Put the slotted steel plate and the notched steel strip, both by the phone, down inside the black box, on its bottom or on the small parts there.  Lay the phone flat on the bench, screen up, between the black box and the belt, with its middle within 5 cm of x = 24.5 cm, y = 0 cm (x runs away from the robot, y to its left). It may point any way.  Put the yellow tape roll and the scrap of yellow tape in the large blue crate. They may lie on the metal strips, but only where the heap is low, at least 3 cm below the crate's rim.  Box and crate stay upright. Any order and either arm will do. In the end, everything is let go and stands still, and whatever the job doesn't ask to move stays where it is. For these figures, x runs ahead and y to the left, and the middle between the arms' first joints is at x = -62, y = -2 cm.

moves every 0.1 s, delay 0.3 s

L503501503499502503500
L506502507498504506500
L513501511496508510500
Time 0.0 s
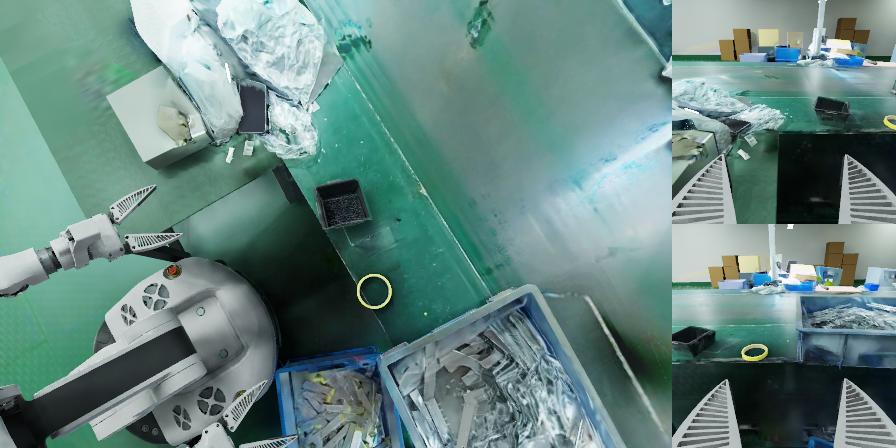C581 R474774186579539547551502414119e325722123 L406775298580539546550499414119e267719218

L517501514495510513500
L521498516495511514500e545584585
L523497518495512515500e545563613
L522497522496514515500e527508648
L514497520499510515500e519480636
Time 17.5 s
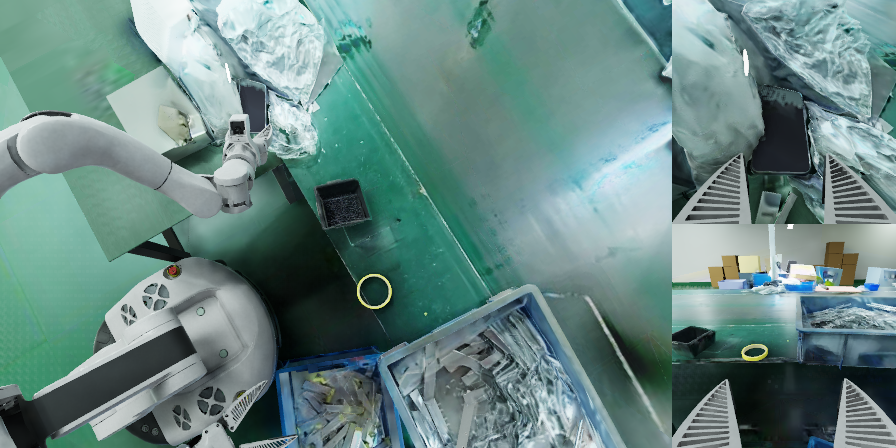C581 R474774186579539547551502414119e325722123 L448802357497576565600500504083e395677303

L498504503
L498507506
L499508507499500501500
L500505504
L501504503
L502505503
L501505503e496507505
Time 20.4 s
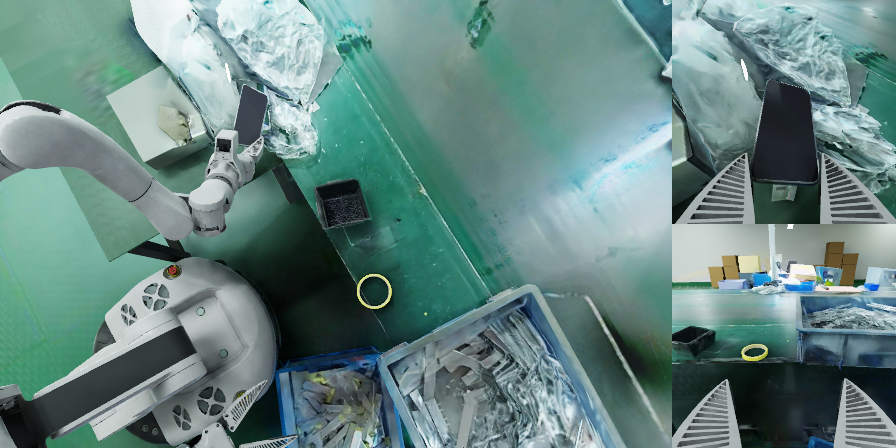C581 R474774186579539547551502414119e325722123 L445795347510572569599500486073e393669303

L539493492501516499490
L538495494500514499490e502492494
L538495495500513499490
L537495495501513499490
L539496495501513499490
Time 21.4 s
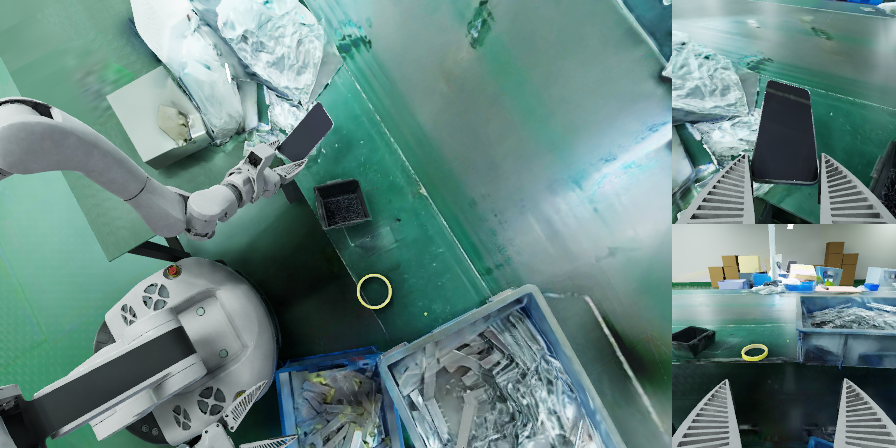C581 R474774186579539547551502414119e325722123 L477790337546569556579498438073e395662298

L534500489500513500490
L531498489500512499490
L529499486499511501490
L532499483499511502490
L534499481499511501490e507507495
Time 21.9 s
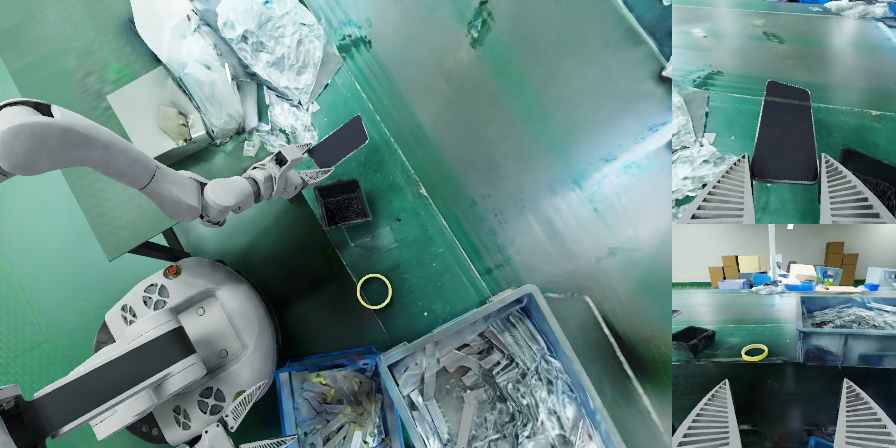C581 R474774186579539547551502414119e325722123 L495789333558568545562498422073e396663298

L531500479499510502490e507508496
L527502479499509503490
L528502477499510502490
L518501485499507501490
L517501485499507501490
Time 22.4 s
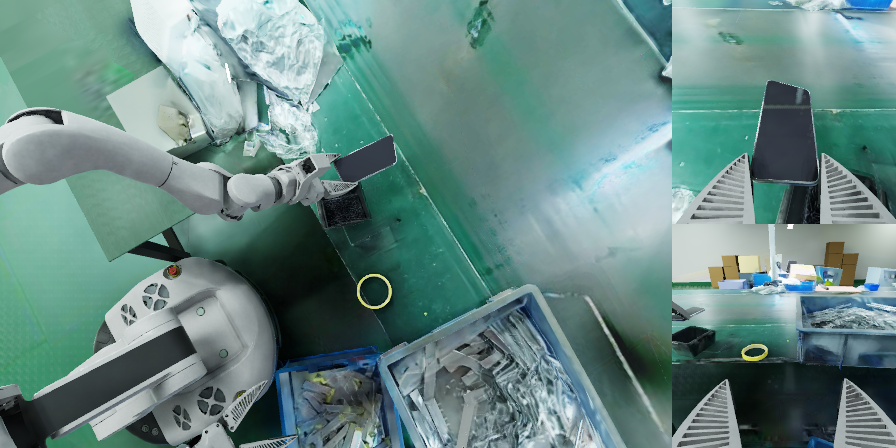C581 R474774186579539547551502414119e325722123 L511788324563571532547498412073e399666295

L524500479499509502490
L529499474499510502490
L517500483499506501490e507509494
L517502483499507502490e507512494
L521504482499509503490
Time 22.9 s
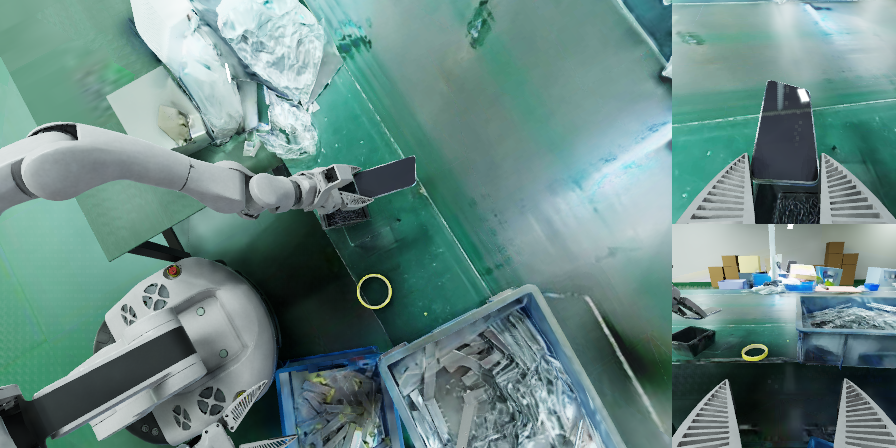C581 R474774186579539547551502414119e325722123 L523788314564573521534497406073e404669289

L524504479499510502490
L519516482499507501490
L514526488499504501490
L508528490499503501490
L504524494
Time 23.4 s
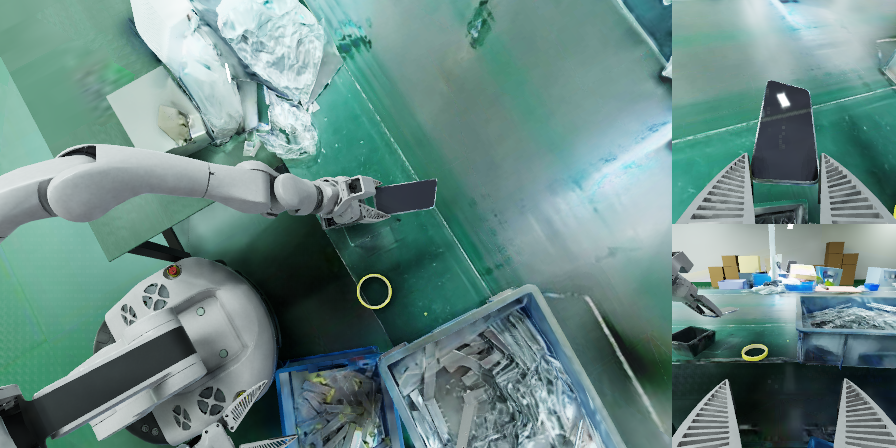C581 R474774186579539547551502414119e325722123 L534789305565576511521496402073e409676282

L501520497
L500516498
L500512499
L500509499
L500508499
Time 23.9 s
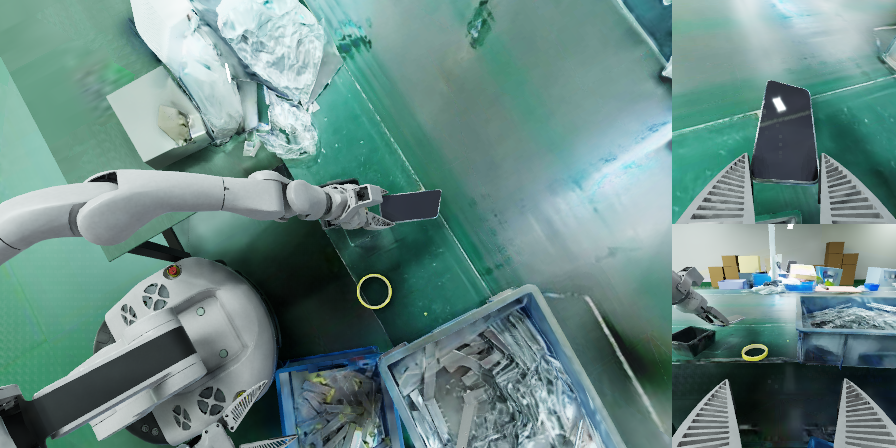C581 R474774186579539547551502414119e325722123 L537800303564576508518495402073e413689275

L500508499
L500507499
L500507499
L500506499
L500506499
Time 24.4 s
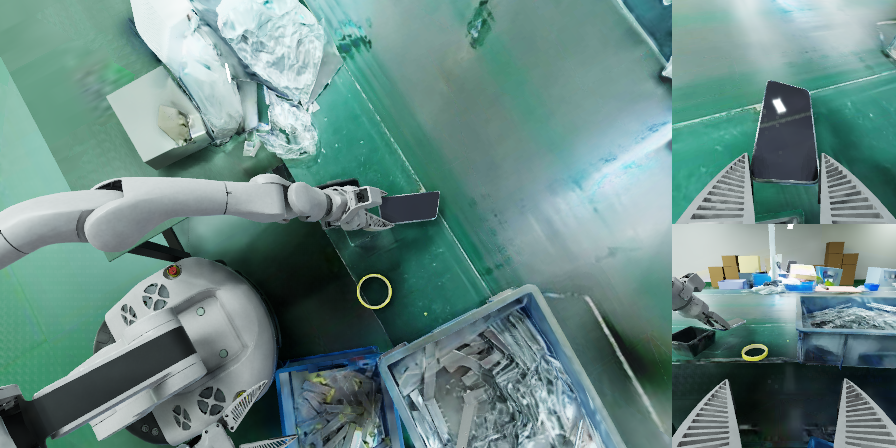C581 R474774186579539547551502414119e325722123 L537804303564576508518495402073e414693273

L500503499
hold
hold
hold
hold
